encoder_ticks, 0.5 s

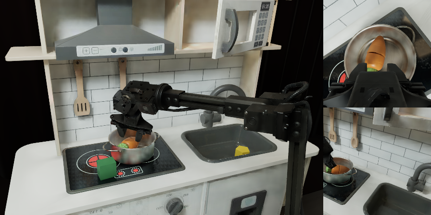R joints 31 8 -2 -27 63 76, 365 144 78, 51 -15 -85, -56 -81 -18, 28. Camera -196 334 391, 83 -40 -38, -42 -91 3
2402,2141,2026,1736,2769,2914,28

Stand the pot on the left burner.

2302,2169,1911,1926,2969,2797,27
